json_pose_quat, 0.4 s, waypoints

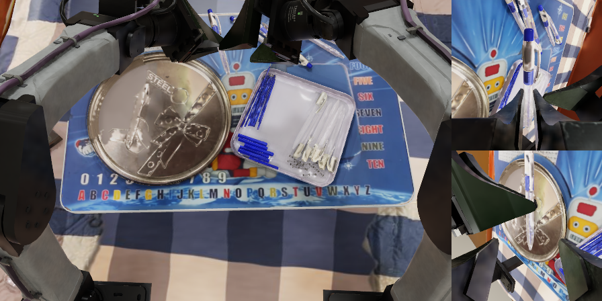R 416 4 142, 29 75 -60, 15 -66 -74, 73. L 445 49 114, 49 -61 -62, 20 -62 76, 10. Camera 53 8 733, 30 3 -95, 4 -100 -2
{"right": {"position": [0.416, 0.004, 0.142], "rotation": [0.415, -0.895, -0.009, -0.165], "gripper": 0.073}, "left": {"position": [0.445, 0.049, 0.114], "rotation": [0.390, 0.878, 0.199, 0.191], "gripper": 0.010}}

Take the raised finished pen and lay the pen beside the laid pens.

{"right": {"position": [0.416, 0.004, 0.143], "rotation": [0.416, -0.894, -0.009, -0.164], "gripper": 0.074}, "left": {"position": [0.448, 0.042, 0.122], "rotation": [0.404, 0.872, 0.189, 0.200], "gripper": 0.000}}
